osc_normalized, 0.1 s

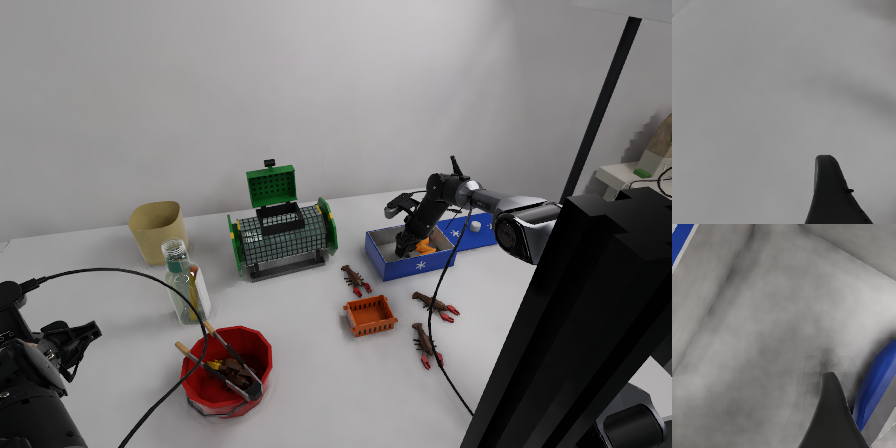R 531 -220 25, 28 18 -94, 57 -82 1, 50. L 203 418 246, 68 41 -61, 51 -86 0, 38. Camera -143 116 650, 78 -18 -60, -22 -98 0

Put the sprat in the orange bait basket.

[0.006, 0.003, 0.004, 0.003, -0.006, 0.000, 0.10, 0.000, 0.000, 0.000, 0.000, 0.000, 0.000, 0.23]
